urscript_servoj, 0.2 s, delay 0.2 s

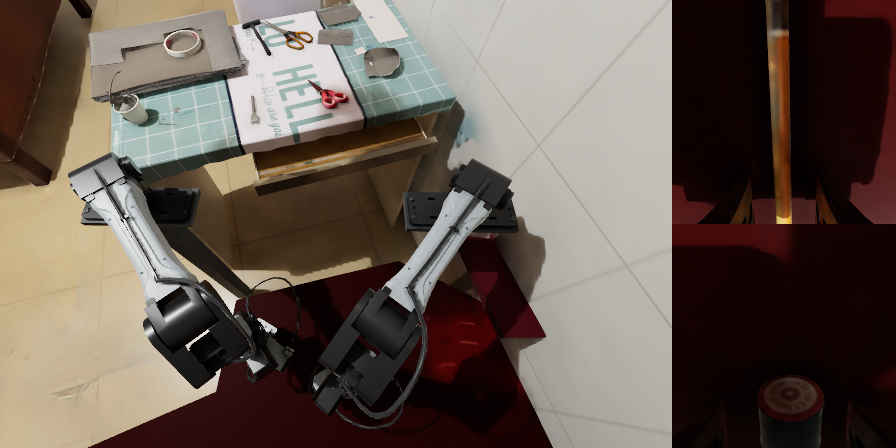R joints 143 189 100 -1 0 17, -276 -106 19, 0 -1 -100, 81 59 0, 58. L joints -141 189 82 22 -2 -23, -221 124 14, -4 -9 -100, -89 47 0, 33. Camera -284 -77 957, 43 1 -90, 2 -100 0
servoj([2.5020, 3.2983, 1.7427, -0.0244, 0.0002, 0.3022]) # right
rq_move(103) # right
servoj([-2.4670, 3.2919, 1.4257, 0.3790, -0.0427, -0.4077]) # left
rq_move(171) # left

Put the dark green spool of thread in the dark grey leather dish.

rq_move(212) # right
servoj([-2.4635, 3.2947, 1.4366, 0.3737, -0.0413, -0.4038]) # left
rq_move(254) # left
